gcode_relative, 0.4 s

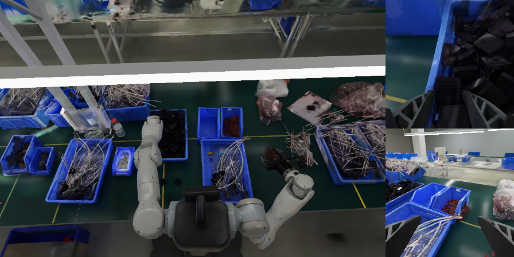R 359 -401 275, 88 37 -28, 39 -92 1, 82. L 678 304 84, 45 21 -87, 15 -98 -15, 40. Camera -157 36 1321, 56 -2 -83, -4 -100 -1

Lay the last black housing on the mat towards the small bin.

T2 G91 G1 X0.2 Y0.1 Z-0.2 A0.1 B0.0 C0.0 S38.0
